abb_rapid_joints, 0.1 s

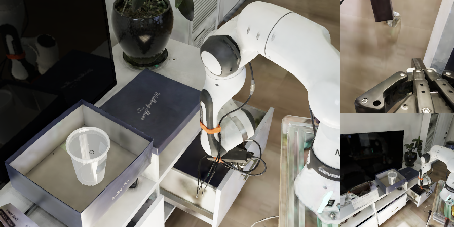R joints -36 87 -13 -98 12 172 49, 188 -360 265, -31 1 -95, 94 -15 -31, 0. Camera 218 695 1490, 16 -72 -68, -98 -22 0
MoveAbsJ [-36.5,87.4,-12.7,-98.4,11.9,171.8,48.6], vmax, fine, tool0;
g_MoveTo 0.0;

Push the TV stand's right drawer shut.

MoveAbsJ [-35.2,87.7,-10.5,-99.6,15.3,181.7,52.2], vmax, fine, tool0;
